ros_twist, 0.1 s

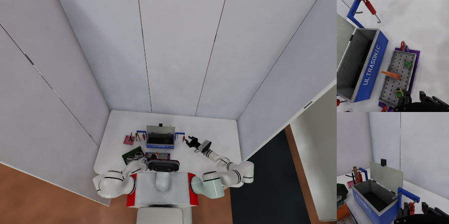R 398 -182 155, 69 64 -34, 68 -74 0, 31. L 235 84 78, 40 -23 -89, -91 -24 -34, 23. Camera -186 -14 1447, 54 -1 -84, 0 -100 1

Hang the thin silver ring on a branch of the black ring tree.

right_twist: {linear: {x: 0.000, y: 0.000, z: 0.000}, angular: {x: 0.00, y: 0.00, z: 0.00}}
right_gripper: {position: 0.032}
left_twist: {linear: {x: 0.024, y: -0.063, z: -0.022}, angular: {x: -0.04, y: 0.43, z: 0.43}}
left_gripper: {position: 0.027}
